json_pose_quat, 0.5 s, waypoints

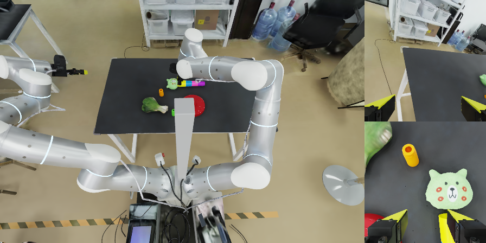R 654 -10 92, -2 23 -97, 100 0 -3, 53. L 618 595 216, 57 -49 -66, -32 -87 37, 85. Camera -182 -13 1023, 49 -2 -87, -1 -100 1
{"right": {"position": [0.654, -0.010, 0.092], "rotation": [0.091, -0.705, -0.700, -0.074], "gripper": 0.053}, "left": {"position": [0.618, 0.595, 0.216], "rotation": [0.237, 0.907, -0.088, 0.335], "gripper": 0.085}}

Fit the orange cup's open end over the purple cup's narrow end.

{"right": {"position": [0.622, 0.131, 0.094], "rotation": [-0.129, -0.686, -0.705, 0.122], "gripper": 0.054}, "left": {"position": [0.618, 0.595, 0.217], "rotation": [0.239, 0.907, -0.087, 0.334]}}
